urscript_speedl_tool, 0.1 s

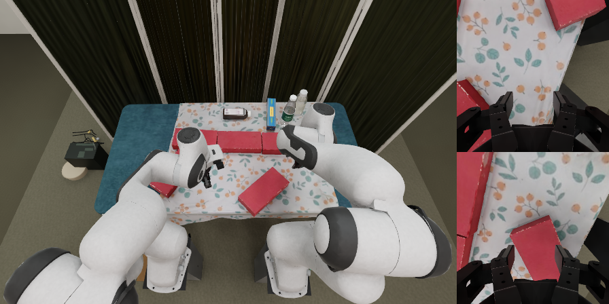R 274 897 507, -8 100 -1, 31 1 -95, 51. L -94 898 421, 7 100 3, 33 1 -95, 51. Camera 1103, 0 85 52, 100 0 0

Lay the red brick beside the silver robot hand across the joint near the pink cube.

speedl(in_tool([0.013, -0.008, 0.042, -0.01, -0.06, -0.15]), a=5) # right
rq_move(101) # right
speedl(in_tool([0.033, 0.057, 0.047, 0.01, 0.02, -0.14]), a=5) # left
rq_move(101) # left
